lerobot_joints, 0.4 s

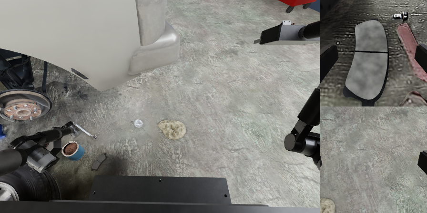R joints 145 -75 -84 -100 15 106 -4, 718 -420 663, 76 0 -65, 0 -100 0, 82. L joints -121 -83 126 -4 11 66 -143, 463 733 52, -31 70 -64, 92 40 -1, 66. Torso joints 73. Base. Camera 149 -2 1007, 58 1 -81, 2 -100 0
{"right_j1.pos": 144.8, "right_j2.pos": -75.3, "right_j3.pos": -83.9, "right_j4.pos": -100.1, "right_j5.pos": 14.5, "right_j6.pos": 106.4, "right_j7.pos": -3.8, "right_grip.pos": 100, "left_j1.pos": -120.6, "left_j2.pos": -83.3, "left_j3.pos": 126.4, "left_j4.pos": -4.4, "left_j5.pos": 11.0, "left_j6.pos": 66.3, "left_j7.pos": -143.3, "left_grip.pos": 81, "t1.pos": 73.0, "forward.pos": 0.0, "left.pos": 0.0, "turn_left.pos": 0.0}

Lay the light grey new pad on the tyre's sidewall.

{"right_j1.pos": 145.4, "right_j2.pos": -75.3, "right_j3.pos": -83.9, "right_j4.pos": -100.0, "right_j5.pos": 14.4, "right_j6.pos": 106.8, "right_j7.pos": -3.8, "right_grip.pos": 100, "left_j1.pos": -120.6, "left_j2.pos": -83.1, "left_j3.pos": 126.2, "left_j4.pos": -5.1, "left_j5.pos": 11.1, "left_j6.pos": 66.7, "left_j7.pos": -143.3, "left_grip.pos": 81, "t1.pos": 69.7, "forward.pos": -0.2, "left.pos": -0.1, "turn_left.pos": 0.0}
